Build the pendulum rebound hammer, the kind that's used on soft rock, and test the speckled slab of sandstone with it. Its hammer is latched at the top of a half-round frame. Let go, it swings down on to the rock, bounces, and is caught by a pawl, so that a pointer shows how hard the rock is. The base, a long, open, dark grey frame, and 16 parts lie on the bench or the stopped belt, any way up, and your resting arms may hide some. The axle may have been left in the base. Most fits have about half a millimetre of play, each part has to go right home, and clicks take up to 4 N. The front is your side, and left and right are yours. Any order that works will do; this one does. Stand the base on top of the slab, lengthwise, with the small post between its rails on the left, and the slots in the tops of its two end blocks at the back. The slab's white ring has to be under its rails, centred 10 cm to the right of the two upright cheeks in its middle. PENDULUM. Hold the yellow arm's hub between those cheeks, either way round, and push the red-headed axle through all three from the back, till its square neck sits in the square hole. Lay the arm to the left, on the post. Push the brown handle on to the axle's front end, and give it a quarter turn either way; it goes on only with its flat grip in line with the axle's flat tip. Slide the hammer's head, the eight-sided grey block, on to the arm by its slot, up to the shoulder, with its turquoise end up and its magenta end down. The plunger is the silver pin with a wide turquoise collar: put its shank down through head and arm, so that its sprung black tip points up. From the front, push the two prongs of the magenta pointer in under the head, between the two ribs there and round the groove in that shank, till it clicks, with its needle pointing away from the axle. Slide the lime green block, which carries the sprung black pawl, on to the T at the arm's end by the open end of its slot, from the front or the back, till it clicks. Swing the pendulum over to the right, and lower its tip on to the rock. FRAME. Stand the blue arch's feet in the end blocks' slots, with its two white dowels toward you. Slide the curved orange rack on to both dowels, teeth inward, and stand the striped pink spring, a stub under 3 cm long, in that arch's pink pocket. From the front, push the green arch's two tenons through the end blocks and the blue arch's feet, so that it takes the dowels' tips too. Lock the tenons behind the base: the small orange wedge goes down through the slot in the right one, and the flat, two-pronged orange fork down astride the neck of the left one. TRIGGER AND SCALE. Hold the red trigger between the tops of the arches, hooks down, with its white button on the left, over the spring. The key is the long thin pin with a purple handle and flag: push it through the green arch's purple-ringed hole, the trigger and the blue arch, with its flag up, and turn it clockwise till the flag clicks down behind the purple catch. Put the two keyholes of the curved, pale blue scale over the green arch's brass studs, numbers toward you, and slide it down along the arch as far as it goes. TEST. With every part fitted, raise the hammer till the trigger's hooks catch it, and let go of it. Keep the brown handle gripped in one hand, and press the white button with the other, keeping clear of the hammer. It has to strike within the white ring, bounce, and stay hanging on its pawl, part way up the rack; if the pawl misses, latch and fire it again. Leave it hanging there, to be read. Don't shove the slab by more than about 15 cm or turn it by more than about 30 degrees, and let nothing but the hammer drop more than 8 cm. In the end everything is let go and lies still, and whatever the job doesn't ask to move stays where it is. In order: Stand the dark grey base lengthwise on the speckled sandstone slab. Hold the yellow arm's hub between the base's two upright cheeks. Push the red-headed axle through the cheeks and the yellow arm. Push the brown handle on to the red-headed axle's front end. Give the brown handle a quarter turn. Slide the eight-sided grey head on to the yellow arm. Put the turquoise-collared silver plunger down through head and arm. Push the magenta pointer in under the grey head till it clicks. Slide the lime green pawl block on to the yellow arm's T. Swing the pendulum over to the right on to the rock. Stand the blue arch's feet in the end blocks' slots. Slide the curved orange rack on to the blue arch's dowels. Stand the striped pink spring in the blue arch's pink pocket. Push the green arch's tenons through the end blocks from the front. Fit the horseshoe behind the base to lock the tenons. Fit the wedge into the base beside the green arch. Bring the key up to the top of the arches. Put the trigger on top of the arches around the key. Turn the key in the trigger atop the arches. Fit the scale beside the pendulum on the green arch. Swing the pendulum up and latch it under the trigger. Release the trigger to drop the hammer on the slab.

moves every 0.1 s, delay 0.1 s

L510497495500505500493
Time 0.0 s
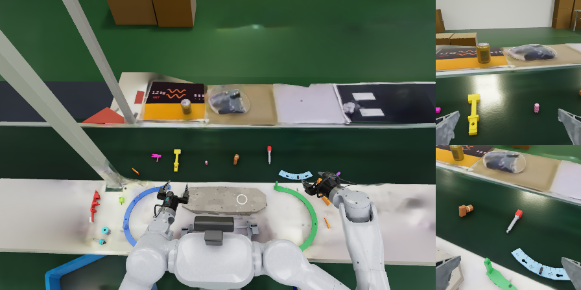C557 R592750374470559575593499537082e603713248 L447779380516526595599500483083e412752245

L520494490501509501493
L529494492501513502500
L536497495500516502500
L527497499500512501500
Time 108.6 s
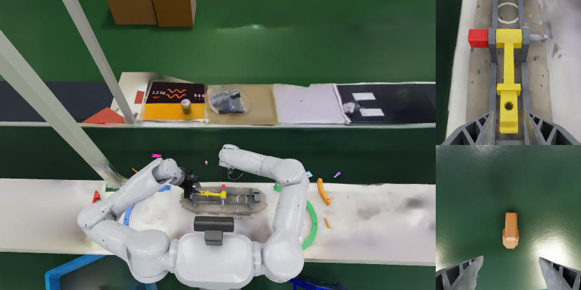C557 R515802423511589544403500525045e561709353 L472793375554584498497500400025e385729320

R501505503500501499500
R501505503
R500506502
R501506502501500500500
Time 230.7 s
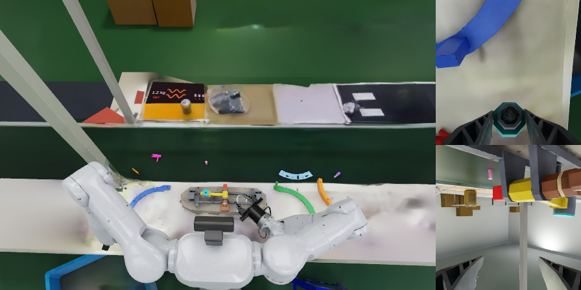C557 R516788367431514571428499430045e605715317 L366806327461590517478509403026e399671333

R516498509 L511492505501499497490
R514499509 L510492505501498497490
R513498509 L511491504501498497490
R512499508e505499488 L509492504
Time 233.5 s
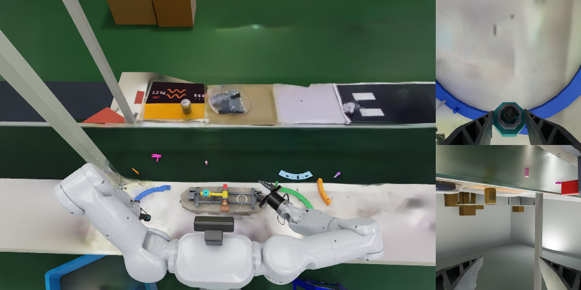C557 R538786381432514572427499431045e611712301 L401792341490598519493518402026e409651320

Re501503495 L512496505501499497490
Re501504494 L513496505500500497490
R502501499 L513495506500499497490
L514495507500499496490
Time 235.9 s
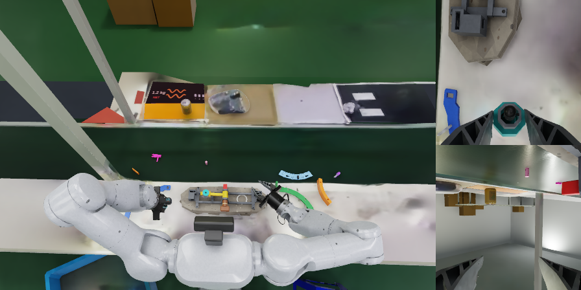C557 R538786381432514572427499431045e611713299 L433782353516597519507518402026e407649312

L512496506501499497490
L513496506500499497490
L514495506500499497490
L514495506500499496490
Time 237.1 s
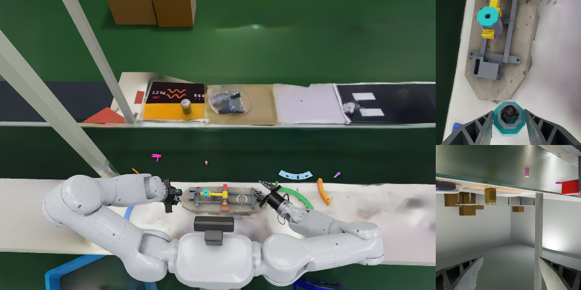C557 R538786381432514572427499431045e611713298 L448777359528594520514517402026e403652312

L514496506499499496490e493507502
L514496506500499496490
L513496505500499497490
L511496505499499497490
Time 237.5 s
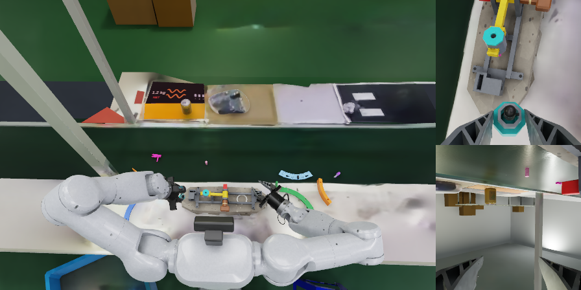C557 R538786381432514572427499431045e611714298 L454776361533592520516515402026e402653313

Re500504496 L512497506499499497490
Re500504496 L514498506500499496490
R501502499 L514498505500499496490
L514498505499499496490
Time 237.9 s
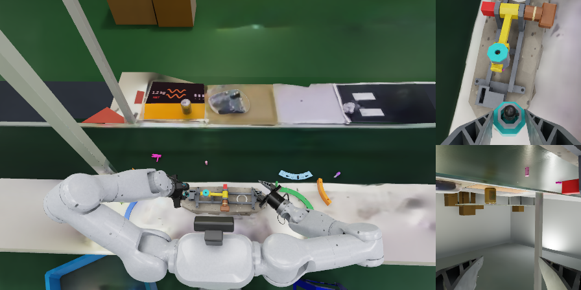C557 R538786380432515572428499431045e611714297 L459775363537591519518513403026e401655316

R500499502 L514498506499499497490
L514498506500499497490
L514498506500499497490e496507506
L512498505499499497490e496507506
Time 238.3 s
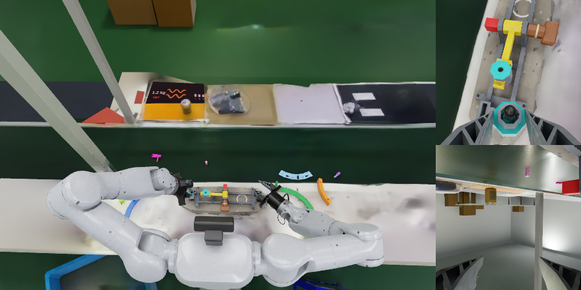C557 R538786381432514572427499431045e611714297 L464774365540589519520512403026e401656318

L513499505499499496490
L513501505499499496490
L514502506500499496490
L514502506500499497490
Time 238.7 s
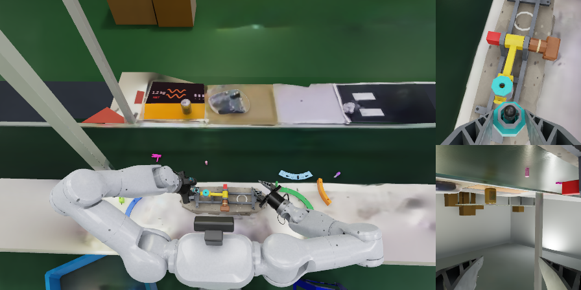C557 R538786381432514572427499431045e611714297 L469774367545587519522510403026e401659321

L513502505499499497490
L512502505499500497490
L510501505
L509501504500499498490
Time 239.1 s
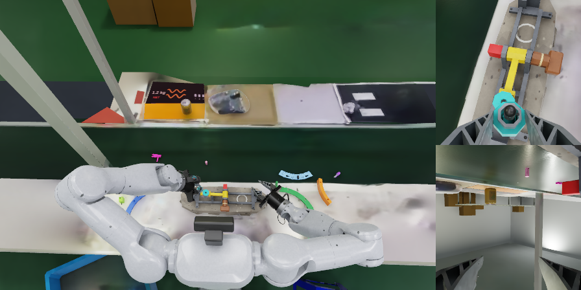C557 R538786381432514572427499431045e611714297 L474774369548586518523508403026e402661325

L509501504500499498490
L507501502499499498490
L506502503
L505503503500500498490
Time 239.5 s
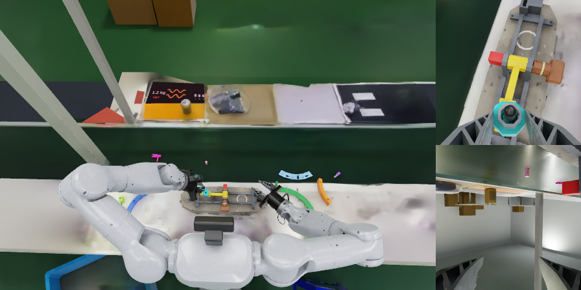C557 R538786381432514572427499431045e611714297 L477775370550585518524507403026e402662327

L505503503e498507505
L504503502499499498490
L505503502
L504503502
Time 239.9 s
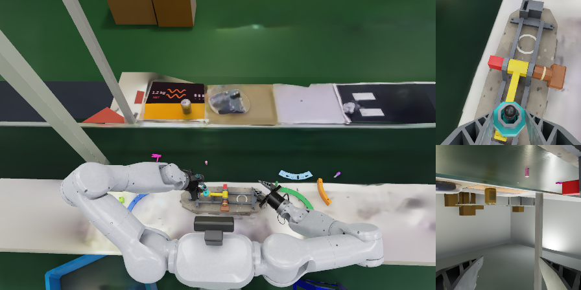C557 R538786381432514572427499431045e611714297 L479776371552584518525506403026e402664329

L504503503500500498490
L505503503
Re500503496 L504503502
Re500503495 L504502502500499499490
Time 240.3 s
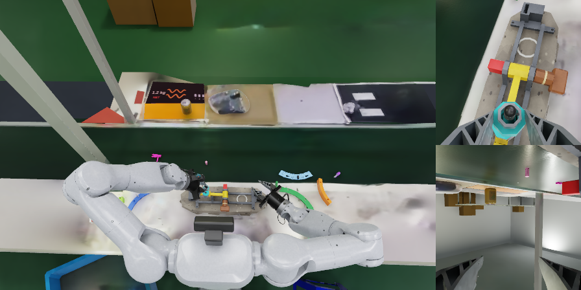C557 R538786381431514571428499431045e611714297 L480777372553583518525505403026e402665331

R501501498 L504502502
L505503502499500498490
L505503502
L502502502
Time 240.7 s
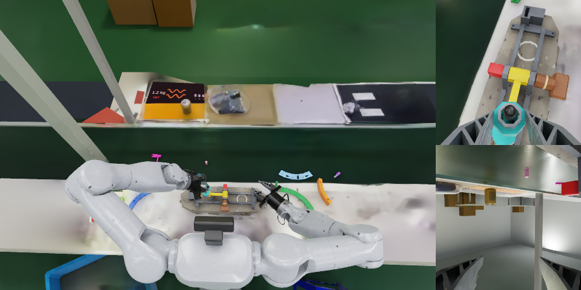C557 R538786381432514572427499431045e611715296 L482778372555582518525504403026e403666332

hold
hold
hold
hold
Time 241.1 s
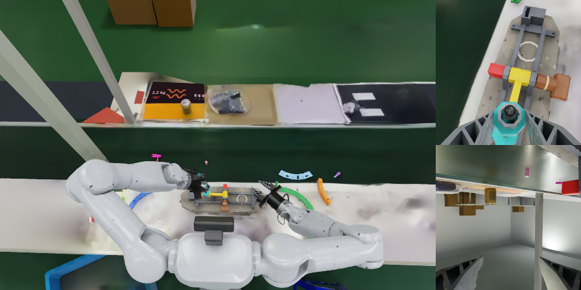C557 R538786381432514572427499431045e611715296 L482778373555582518525504403026e403667332

hold
hold
L499503500
L498506501
L498506501
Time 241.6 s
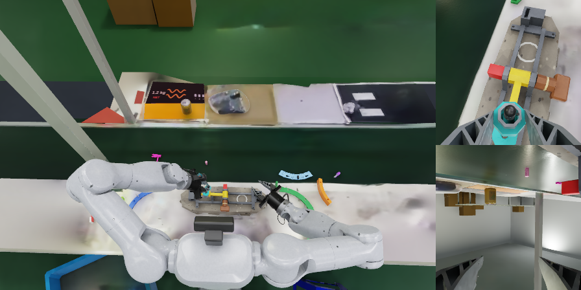C557 R538786381432514572427499431045e611715296 L482779373555582517525504403026e403667333

L497506501500499499490
L497507501
L497506501
L498503501
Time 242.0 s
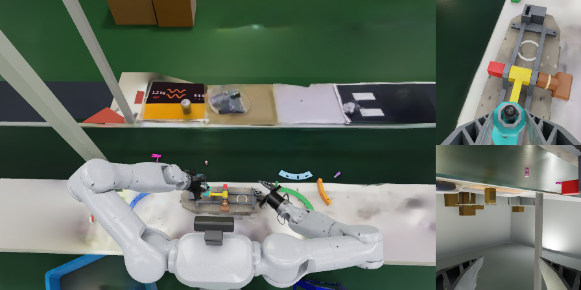C557 R538786381432514572427499431045e611715296 L481781373556581517525503403026e403669334

L499501501
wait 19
L499502500
L499504500
L499505500
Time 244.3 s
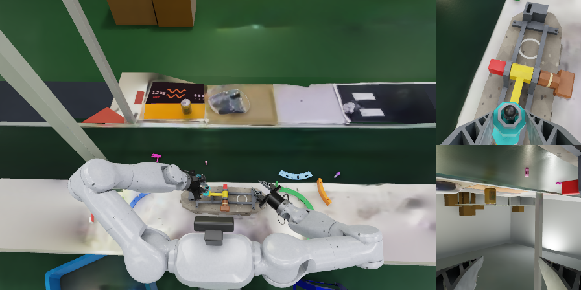C557 R538786381432514572427499431045e611715296 L481782373556581518526504403026e403669334

L500504500
L500504500
L500504499
L500507499
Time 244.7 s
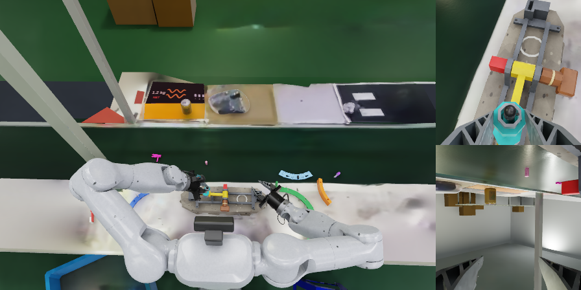C557 R538786381432514572427499431045e611715296 L480784373556581518526504404026e403671335

L499509499
L499510499
L499510499
L499510499
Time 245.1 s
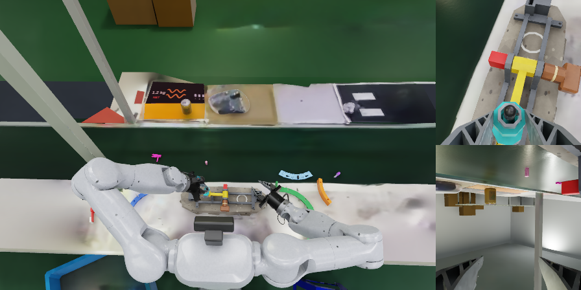C557 R538786381432514572427499431045e611715296 L480787374556581518526504404026e403673337

L499510499
L499510499
L499509499
L500507499
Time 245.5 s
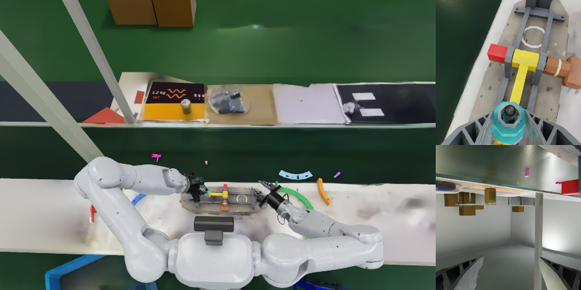C557 R538786381432514572427499431045e611715296 L479791374556581518526504404026e404675339

L500506499
L500506499
L500505499
L500504499
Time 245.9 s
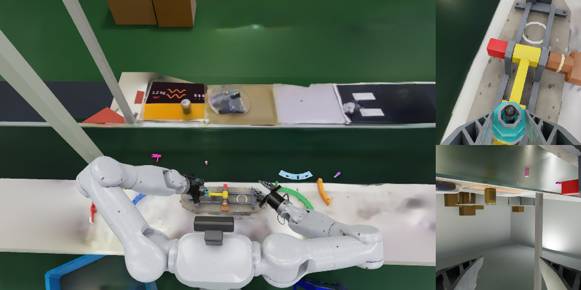C557 R538786381432514572427499431045e611715296 L479793374556581518526504404026e404676340

L500504499
L500503499
L500502498
L500502497
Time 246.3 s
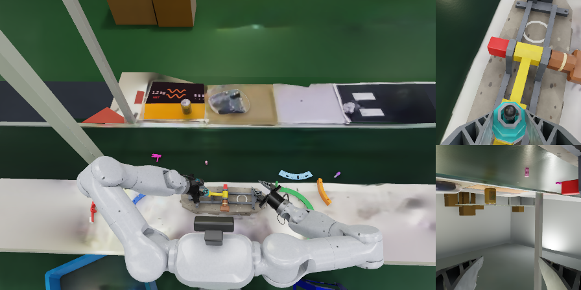C557 R538786381432514572427499431045e611715296 L479794374556581518526504404026e404677340

L500502497
L500502498
L500502497
L500502497
L500502497
L500502497
L500502497
L500502497
L500502497
L500502497
L500502497
L500502497
L500502497499500500514
L500502497499500500508
L500502497499501500506
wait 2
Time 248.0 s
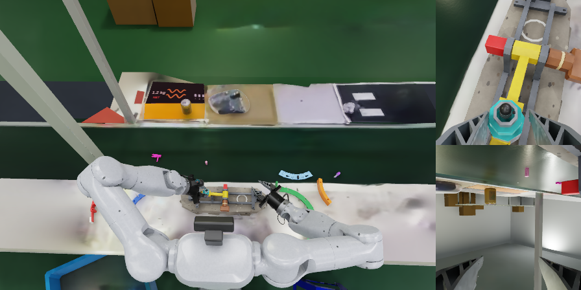C557 R538786381432514572427499431045e611715296 L479794373556581518526503403033e404677340

hold
L497495499
L494490498
L492487498
L492487498
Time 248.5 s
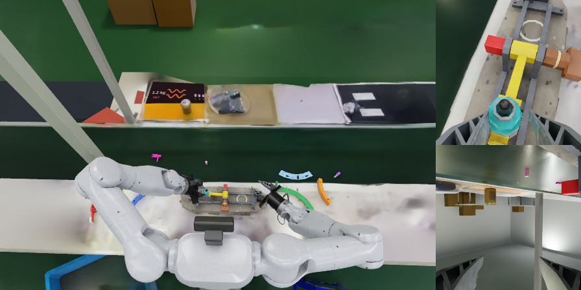C557 R538786381432514572427499431045e611715296 L477792372556581517525503403033e403675338

L492487498
L492487498
L491489503501499500500
L491490507502498500500
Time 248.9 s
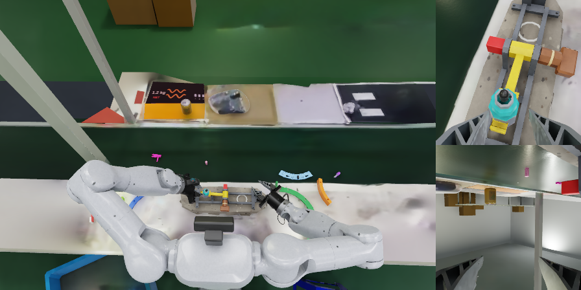C557 R538786381432514572427499431045e611715296 L474787372556581518526503403033e400672333

L490490508503497500500
L491490508503498500500
L492492507
L492493508502498500513
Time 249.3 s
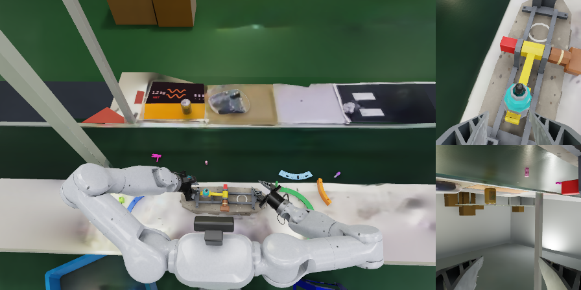C557 R538786381432514572427499431045e611715296 L470784375555580521528506404033e397670330

L491493511503496499513
L491493512503496499507
L492493512503497499500
L491493513503497500500
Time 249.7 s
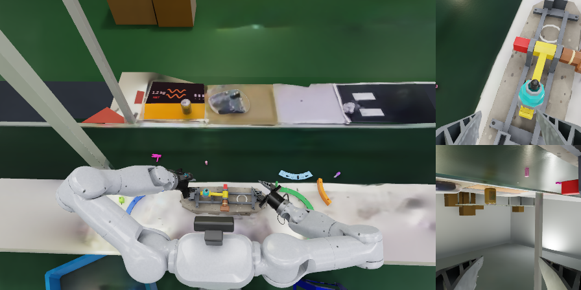C557 R538786381432514572427499431045e611715296 L467781379555579527532509406045e396670327

L494495508
L494495508502498500500e493503494
L492494510502498499500e491504493
L492492513503497499500
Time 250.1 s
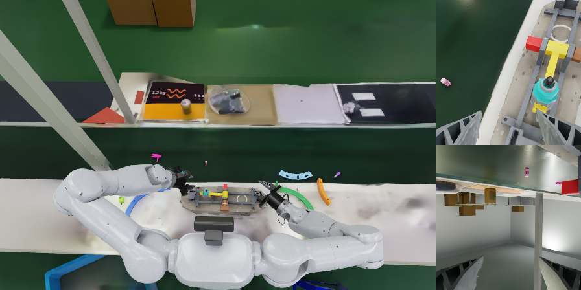C557 R538786381432514572427499431045e611715296 L464780382554578530535511407045e394670325

L491493513503497499500
L491493512503497500500
L494496507502498500500
L494495507502498500500
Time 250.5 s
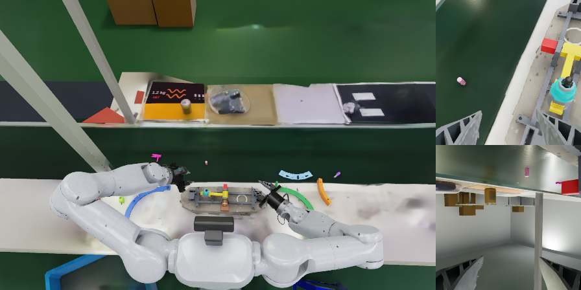C557 R538786381432514572427499431045e611715296 L461777386554577535538514409045e392670323

L491494509503497499500
L490493512503496499500
L490493512503496499500
L490493512503497500500
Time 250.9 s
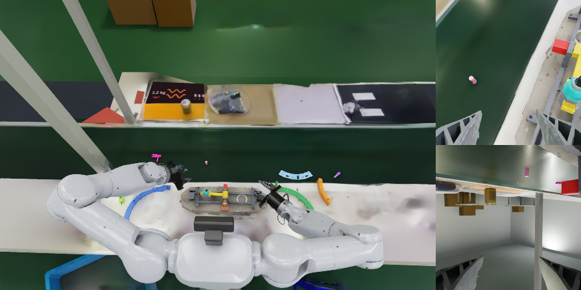C557 R538786381432514572427499431045e611715296 L458775389553575539543517411045e391670321

L493495508
L493495507502498500500
L491494508503497499500
L489493510503496499500
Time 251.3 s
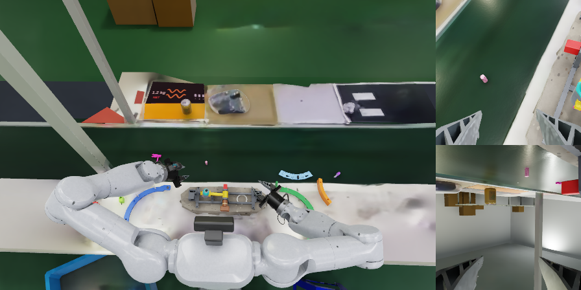C557 R538786381432514572427499431045e611715296 L454774392552574543545519413045e390670319

L488493510503497499500
L488493511503497499500
L493496507
L494495506502498500500
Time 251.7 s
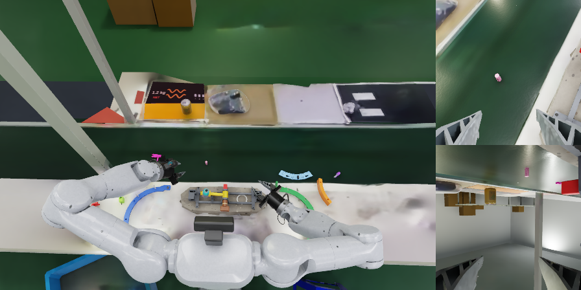C557 R538786381432514572427499431045e611715296 L450772396550572548549522415045e388671316

L491494507502497500500
L488493509503496499500e492506491
L487494510503496499500e491507491
L488493510503496499500
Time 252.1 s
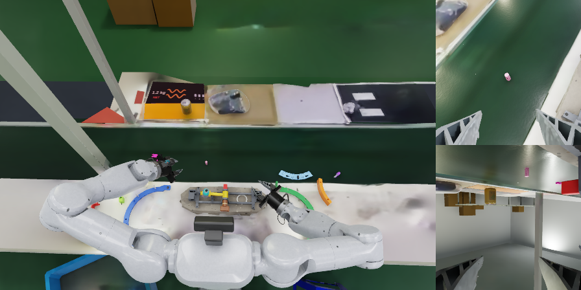C557 R538786381432514572427499431045e611715296 L446770398549570552553524418045e386672314

L493495506
Re500503496 L492496506502498500500
Re500503496 L489495507502497499500
R501502498 L487493509502496499500
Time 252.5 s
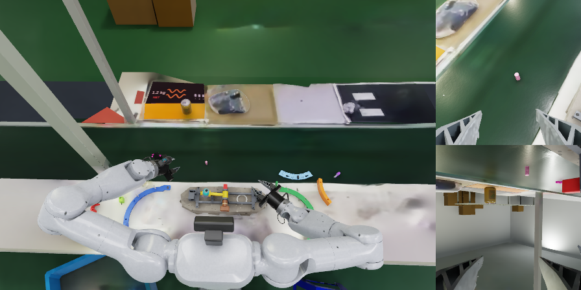C557 R538786381432514572427499431045e611715296 L443768401547568555556526421045e385673312

L488493509503496499500
L488494509503497499500
L492496505
L492496505502498500500
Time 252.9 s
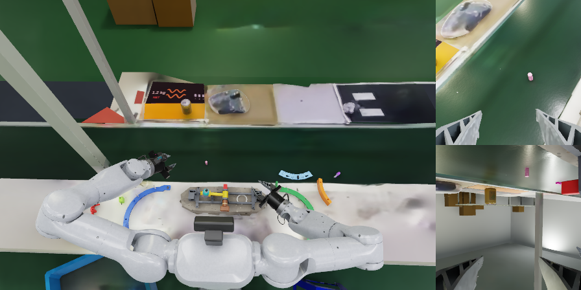C557 R538786381432514572427499431045e611716295 L438766404546566559559527424045e384674310

L490495506502497499500
L487494507502496499500
L486494507503496499500
L487494507503496499500
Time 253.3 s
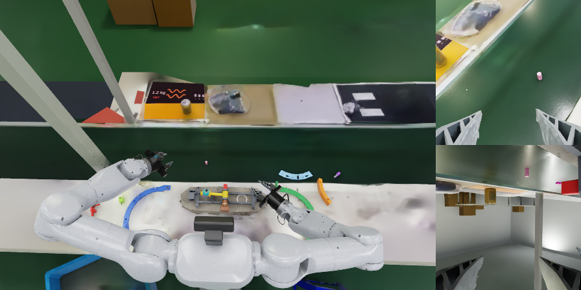C557 R538786381432514572427499431045e611716295 L434765406543564563563529428045e383674308

L492496505502497499500
L492496505502497499500
L488496506502497499500
L486495507502496498500
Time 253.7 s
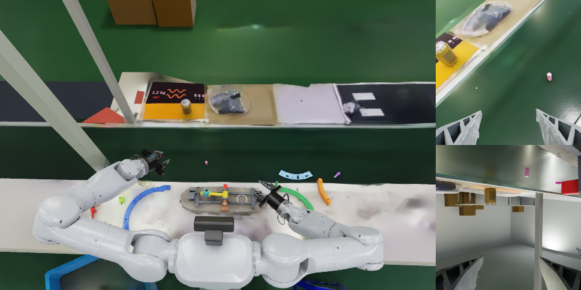C557 R538786381432514572427499431045e611716295 L430763408541562567566530431045e382675307

L486495507502496498500e494507492
L486495506503496499500e494507492
L486495506503496499500
L486496506502496498500
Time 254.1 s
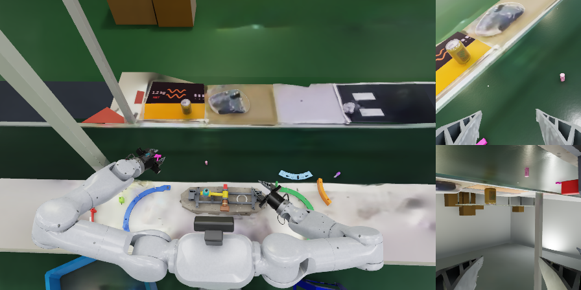C557 R538786381432514572427499431045e611716295 L424762410539559571570531436045e380677304

L485496506502496498500
L485496505502496499500
L486496505503496499500
L491497504502497499500
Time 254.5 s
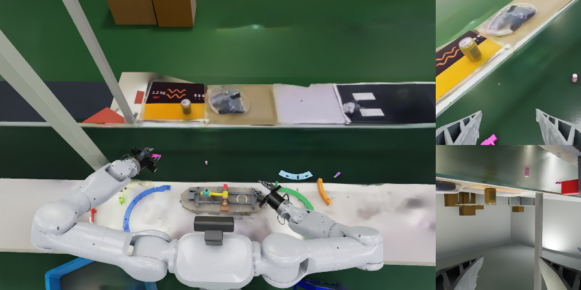C557 R538786381432514572427499431045e611716295 L419761412536556574574531441045e379678303

L491499503501497499500
L488498504502496498500
L485499505502495498500
L484499505502495498500
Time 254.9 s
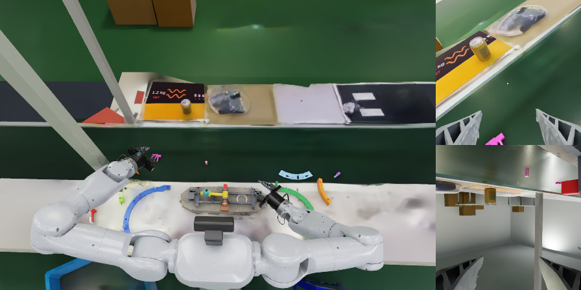C557 R538786381432514572427499431045e611716295 L414761413533554577578531445045e379679301

L485498505503495498500
L490499503502497499500
L491501502501497498500
L488501503502496497500
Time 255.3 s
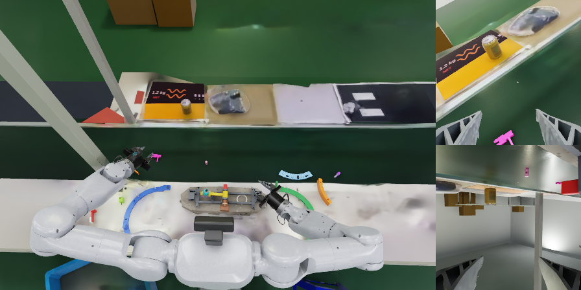C557 R538786381432514572427499431045e611716295 L410761414530552580581530450045e378681300

L485502504502495497500
L485502504502495498500
L486501504502495498500
L486503503502495497500
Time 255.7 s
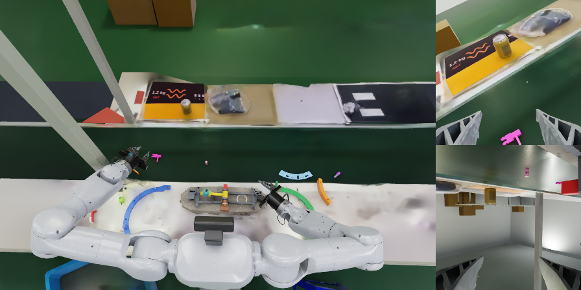C557 R538786381432514572427499431045e611716295 L404762415527549583585529456045e377683300

L486505504502495497500
L486507504501495497500
L487506504502495496500
L487505504502495496500e495515495
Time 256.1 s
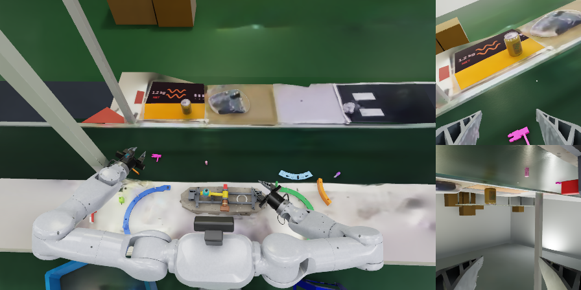C557 R538786381432514572427499431045e611716295 L399764417523545586589526463045e375688299

L489509503501495496500
L491510504501495496500
L492511504501495496500
L492511504501495496500
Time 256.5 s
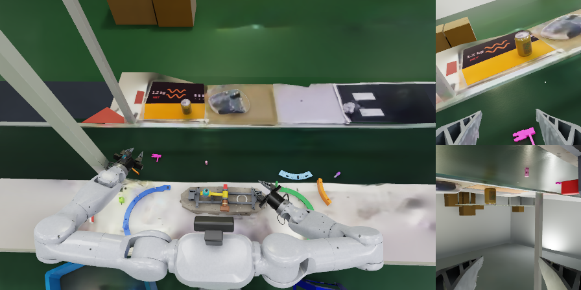C557 R538786381432514572427499431045e611716295 L395768418519543588593521469045e374695297

L491512504501495496500
L494507503501497497500
L498508502501497497500
L501510503501497497500
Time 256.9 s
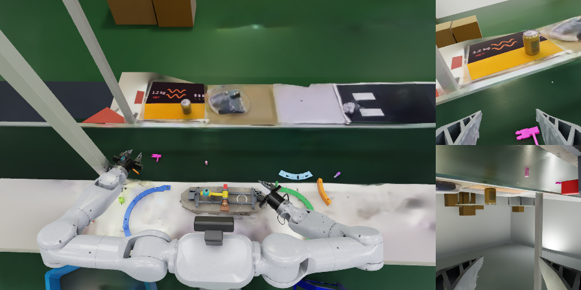C557 R538786381432514572427499431045e611716295 L393772419517542589595518474045e373705295

L501514503500497496500
L500512505501497495500
L500510506501497495500
L501507503500498497500
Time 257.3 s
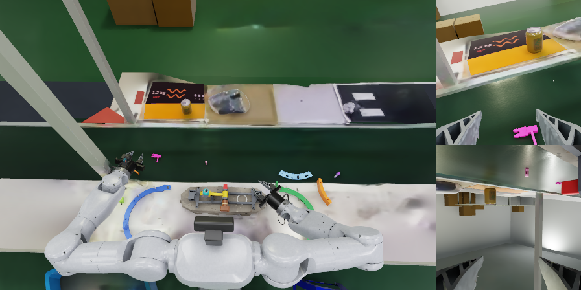C557 R538786381432514572427499431045e611716295 L393778420515541590597513477045e374718291

L501507503500498498500
L501510503
L501515502500498498500
L501514502499497497500
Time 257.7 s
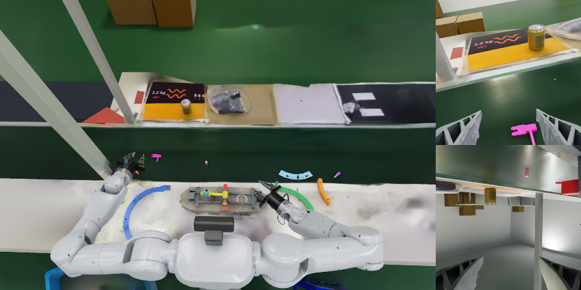C557 R538786381432514572427499431045e611716295 L393782421514541590597511479045e375725291

L501514502499497497500
Re500503496 L502513502499498498500
Re500503496 L502515501499498498500
R501503499 L502514501
